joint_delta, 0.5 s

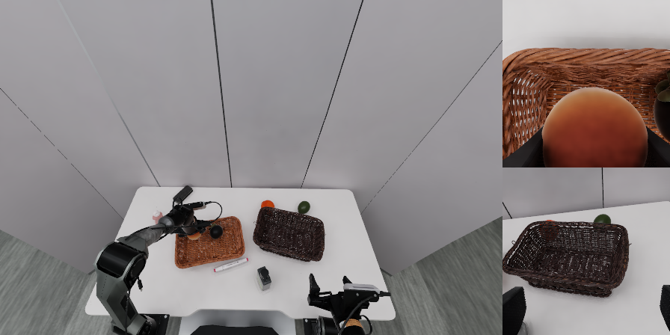R joints -7 -2 -28 7 59 -1, 116 -289 282, 89 3 -46, -2 -100 -10, 100. L joints -20 106 -64 6 45 -38, 347 203 96, 15 4 -99, 23 -97 0, 58. Camera -64 -50 1000, 66 0 -75, 1 -100 1

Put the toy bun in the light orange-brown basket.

L491540540507426486459
